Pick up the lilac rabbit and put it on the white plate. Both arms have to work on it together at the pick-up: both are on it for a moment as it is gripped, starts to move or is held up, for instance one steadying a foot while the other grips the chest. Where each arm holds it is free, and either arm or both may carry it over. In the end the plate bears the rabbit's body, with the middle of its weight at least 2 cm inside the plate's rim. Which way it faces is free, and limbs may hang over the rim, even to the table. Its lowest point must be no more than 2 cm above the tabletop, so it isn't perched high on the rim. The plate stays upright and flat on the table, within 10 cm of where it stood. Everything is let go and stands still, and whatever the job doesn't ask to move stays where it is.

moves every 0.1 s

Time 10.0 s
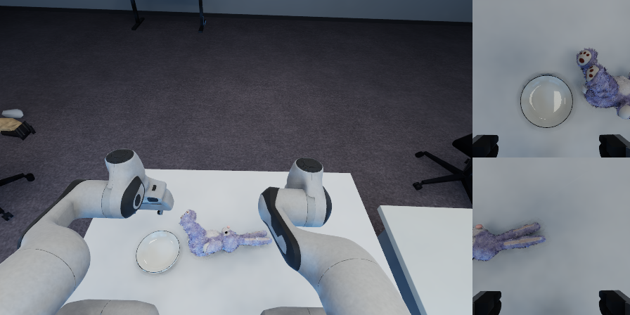C547 R550694354498600498600502495079e548608240 L426691360500600501600500497079e423609243

R499506501499504502500 L504503501501497500500
R497512501498509504500 L508506503501494500500
R495521502496516508500 L515510505502490501500
R494531503494521511500 L522515506502486501500
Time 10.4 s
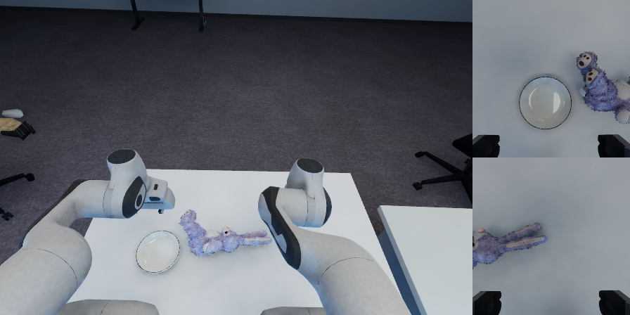C547 R548695354494600498599506487079e548608241 L428691360499600503600501502077e424609243

R495538505492523512495 L526520507502484501500
R496542505491525513495 L526523507502483501500
R496542506491526513500 L525524507502483500500
R496542506491526513500 L523524507502483500500
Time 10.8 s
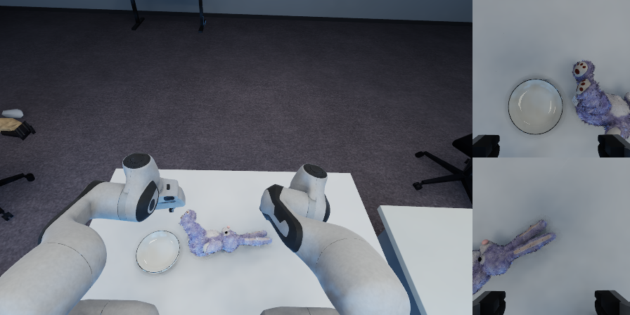C547 R546704356481598494592516464072e549605249 L436695362497600506598502517077e426608246

R497541505492526512500 L522524507502482500500
R497540505492526512500 L521523506502482500500
R496538504492526512496 L519522506502482501500
R496537503491526512500 L517522506502482501500
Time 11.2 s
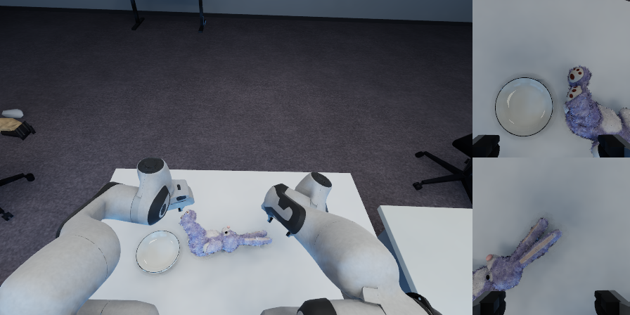C547 R544714357467594495578524442068e550603259 L443700364496600508594502533077e428606249

R495535503491526512495 L515521506503482501500
R494535503491526512500 L514521506503482500500
R493534503491526512500 L513521506502482500500
R493533503491525512500 L513521505502482500500
